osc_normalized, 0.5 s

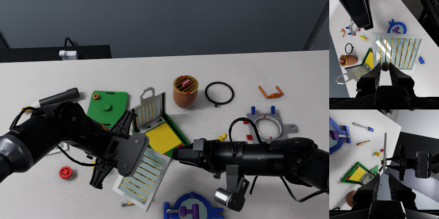R 254 -38 188, 29 85 -45, -13 50 86, 24. L 278 64 149, 12 -49 -86, -80 47 -38, 21. Camera -8 16 719, 59 -4 -81, -6 -100 0

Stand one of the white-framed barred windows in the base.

[-0.002, 0.093, -0.045, 0.002, 0.016, -0.016, 0.53, 0.012, -0.005, 0.001, -0.002, -0.009, 0.003, 1.00]
